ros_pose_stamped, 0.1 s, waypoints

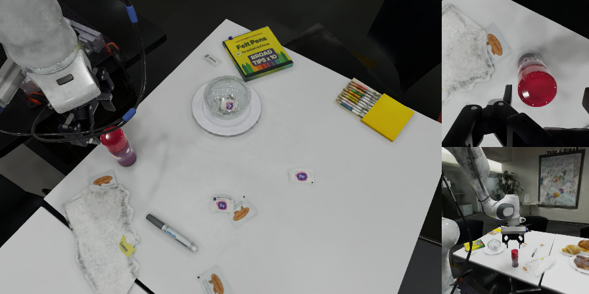R 418 -69 151, -1 1 -100, -50 87 2, 78. Camera 801 -134 653, -30 34 -89, 74 67 1
pose: {position: {x: 0.4180, y: -0.0694, z: 0.1508}, orientation: {x: 0.259, y: -0.966, z: -0.008, w: 0.003}}
gripper: {position: 0.0781}

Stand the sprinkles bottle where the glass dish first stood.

pose: {position: {x: 0.4212, y: -0.0720, z: 0.1514}, orientation: {x: 0.259, y: -0.966, z: -0.005, w: 0.002}}
gripper: {position: 0.0777}
